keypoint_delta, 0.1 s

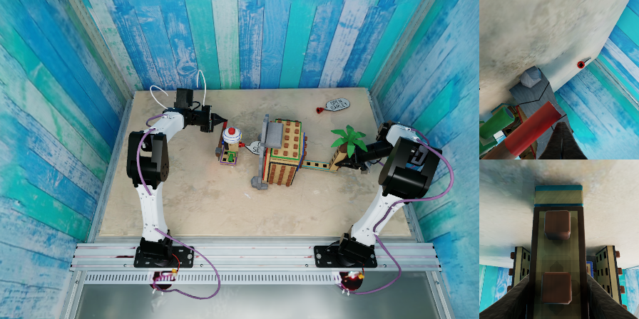R 352 874 487, -71 70 12, -18 -1 -98, 31. L -81 832 653, 83 48 27, 11 -62 78, 0. Camera 943, -2 87 49, 100 2 0

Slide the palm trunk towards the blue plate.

R495500502500502493502502505 L500500500
